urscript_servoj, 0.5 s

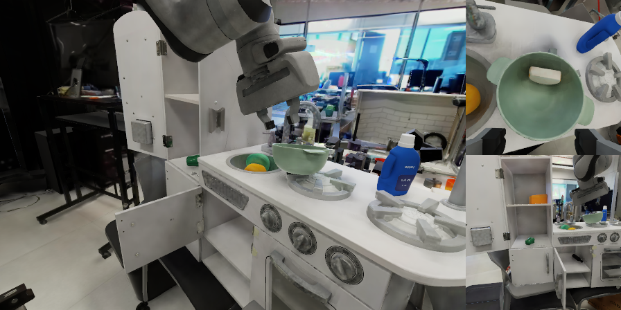R joints 10 31 -15 -96 -20 128 73, 684 -82 402, 5 -38 -92, -33 -88 35, 55. Camera 245 -278 484, 77 55 -32, 59 -81 3
servoj([0.1786, 0.5329, -0.2565, -1.6839, -0.3404, 2.2414, 1.2804])
rq_move(74)

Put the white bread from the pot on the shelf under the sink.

servoj([0.1164, 0.6812, -0.2604, -1.4934, -0.2469, 2.2383, 1.3603])
rq_move(68)
